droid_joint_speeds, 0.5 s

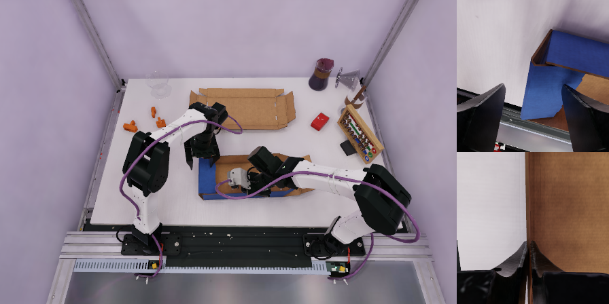R joints 52 85 47 -25 -18 -37, 167 -37 49, 0 55 -83, 100 5 3, 3. L joints -32 112 89 -73 -11 -45, 273 148 74, 2 21 -98, 22 -95 -20, 67. Camera -179 25 966, 49 2 -87, 1 -100 -2

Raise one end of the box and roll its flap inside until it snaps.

[0.00, 0.00, 0.01, -0.01, 0.00, 0.00, 1.00, 0.26, -0.47, -0.69, 0.75, 0.53, 0.32, 0.22]
